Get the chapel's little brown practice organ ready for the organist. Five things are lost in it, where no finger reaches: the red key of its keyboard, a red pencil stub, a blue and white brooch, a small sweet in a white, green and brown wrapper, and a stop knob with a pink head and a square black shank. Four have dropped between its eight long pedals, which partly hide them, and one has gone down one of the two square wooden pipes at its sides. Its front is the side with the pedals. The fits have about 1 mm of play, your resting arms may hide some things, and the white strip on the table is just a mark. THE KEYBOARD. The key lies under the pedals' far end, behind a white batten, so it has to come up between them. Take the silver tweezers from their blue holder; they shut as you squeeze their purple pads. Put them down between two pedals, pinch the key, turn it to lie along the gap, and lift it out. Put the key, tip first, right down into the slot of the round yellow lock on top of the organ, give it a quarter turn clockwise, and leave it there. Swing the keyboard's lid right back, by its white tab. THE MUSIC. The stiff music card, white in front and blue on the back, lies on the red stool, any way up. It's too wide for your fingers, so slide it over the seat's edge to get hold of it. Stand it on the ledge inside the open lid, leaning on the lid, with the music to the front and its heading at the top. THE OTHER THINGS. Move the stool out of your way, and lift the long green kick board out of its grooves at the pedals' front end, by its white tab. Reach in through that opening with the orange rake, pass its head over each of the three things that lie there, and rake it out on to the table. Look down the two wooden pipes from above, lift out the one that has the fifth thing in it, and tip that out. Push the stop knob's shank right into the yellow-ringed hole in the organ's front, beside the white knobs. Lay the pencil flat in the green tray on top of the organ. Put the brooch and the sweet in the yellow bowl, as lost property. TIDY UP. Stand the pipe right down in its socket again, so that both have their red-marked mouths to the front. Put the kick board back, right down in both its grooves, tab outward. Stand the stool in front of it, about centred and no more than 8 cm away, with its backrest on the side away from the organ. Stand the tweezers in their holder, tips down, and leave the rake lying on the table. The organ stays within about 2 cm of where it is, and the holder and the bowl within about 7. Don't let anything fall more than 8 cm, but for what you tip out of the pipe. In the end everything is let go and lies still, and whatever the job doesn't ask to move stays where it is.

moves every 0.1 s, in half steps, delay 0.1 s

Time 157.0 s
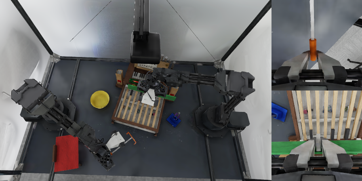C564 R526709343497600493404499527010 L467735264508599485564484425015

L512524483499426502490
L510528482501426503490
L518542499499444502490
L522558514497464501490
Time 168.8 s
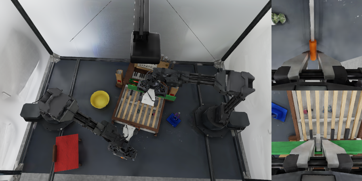C564 R526709343497600493404499527010 L489747269504598483593490464015

L503494508
L498496504
L499494502
L500494500
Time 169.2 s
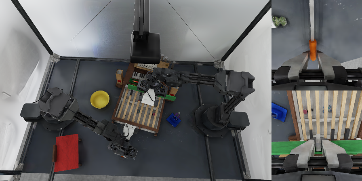C564 R526709343497600493404499527010 L490747270504598483593490465015

L500496500
hold
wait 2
L513500519503496499490
L525500537508492497490
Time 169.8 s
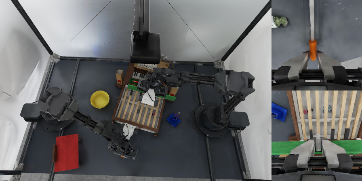C564 R526709343497600493404499527010 L490747271504598483593490464015

L538502558511490496490
L544500563511488494490
L545498568509490495490
L542500569506492496490
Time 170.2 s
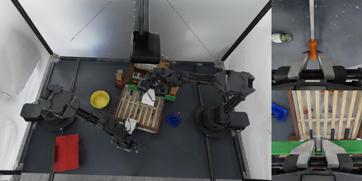C564 R526709343497600493404499527010 L494747279506599488594490467015

L540502572505494498490
L540504574505496498490
L535506565
L533508560503496499490
